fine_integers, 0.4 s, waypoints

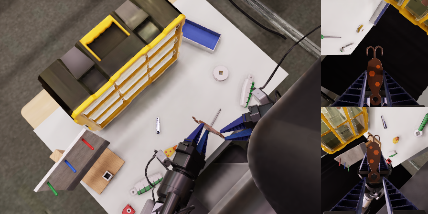R 107 -106 208, 49 76 -43, -63 -3 -78, 38. L 159 -80 166, 34 -91 -24, 63 3 78, 35. Camera 178 82 1016, 14 -14 -98, -71 -71 0
10666,-10580,20810,-17097,10566,-242,3776,15872,-7979,16583,15988,8689,-2014,3516

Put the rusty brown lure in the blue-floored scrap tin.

11157,-9877,20451,-17118,10544,-269,3712,15877,-7974,16571,15976,8687,-2023,0
